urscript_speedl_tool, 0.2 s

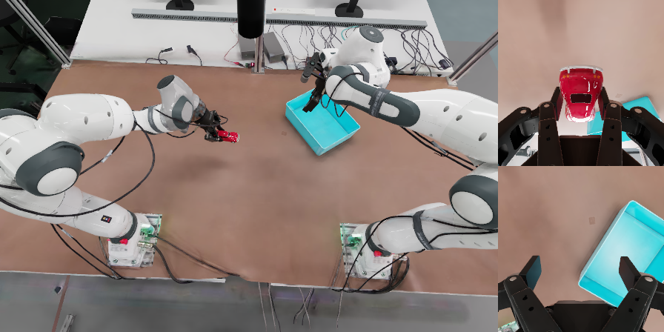R 245 774 614, -22 97 12, 46 0 89, 88. L -116 929 558, 44 90 -3, 9 -2 100, 45. Camera 1127, 1 92 40, 100 -1 0

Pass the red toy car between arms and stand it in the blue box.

speedl(in_tool([0.161, -0.121, 0.138, 0.21, 0.21, -0.68]), a=5) # right
rq_move(0) # right
speedl(in_tool([-0.175, 0.045, 0.085, -0.04, 0.01, -0.05]), a=5) # left
rq_move(242) # left
